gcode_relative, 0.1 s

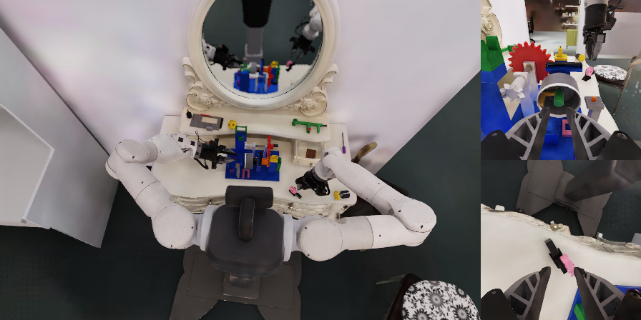R 292 -240 89, -3 27 -96, -26 93 27, 31. L 407 69 117, 0 -94 -34, -100 -1 2, 20. Camera -199 12 1242, 47 2 -88, 6 -100 1

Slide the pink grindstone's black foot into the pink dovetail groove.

T1 G91 G1 X-3.3 Y-1.5 Z-1.7 A-1.2 B-1.6 C2.2 S31.4
T2 G91 G1 X0.0 Y0.0 Z0.0 A0.0 B0.0 C0.0 S19.6
